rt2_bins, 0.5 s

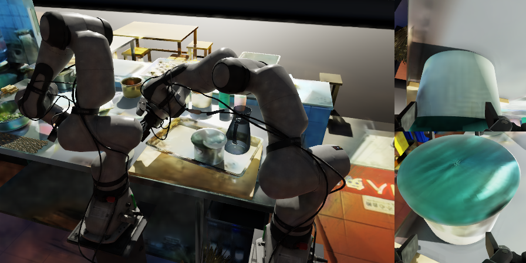R 347 401 93, -28 63 -72, 92 38 -3, 89. L 282 567 105, 27 -70 -66, 92 38 -3, 89. Camera -651 -212 865, 80 25 -54, 29 -96 0

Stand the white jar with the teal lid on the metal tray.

0 119 142 129 131 130 129 0 134 111 127 123 126 126 0
